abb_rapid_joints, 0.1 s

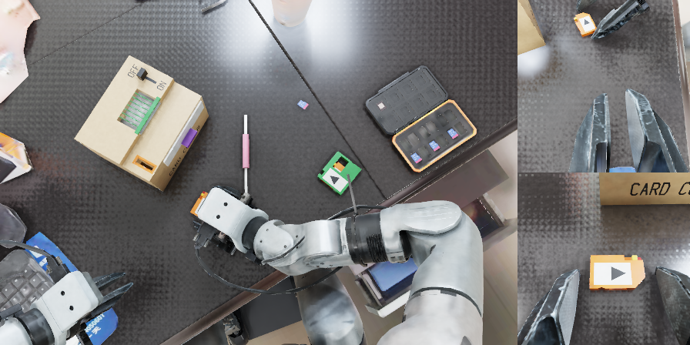R joints -39 -39 80 -10 58 6 -33, 258 4 9, 63 52 -57, 64 -77 0, 54. L joints -37 103 -74 -22 -51 -16 -34, 189 142 90, 19 -74 -64, -97 -26 1, 11. Camera 142 -47 720, 19 -6 -98, -35 -94 -1
T_ROB_R: MoveAbsJ [-38.9,-38.6,79.8,-10.1,57.9,5.8,-33.2], vmax, fine, tool0;
T_ROB_R: g_MoveTo 54.4;
T_ROB_L: MoveAbsJ [-36.6,103.0,-73.8,-21.7,-51.4,-16.1,-34.0], vmax, fine, tool0;
T_ROB_L: g_MoveTo 10.5;

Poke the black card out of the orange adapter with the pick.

T_ROB_R: MoveAbsJ [-38.9,-38.6,79.8,-10.0,57.9,5.7,-33.2], vmax, fine, tool0;
T_ROB_R: g_MoveTo 14.9;
T_ROB_L: g_MoveTo 10.3;
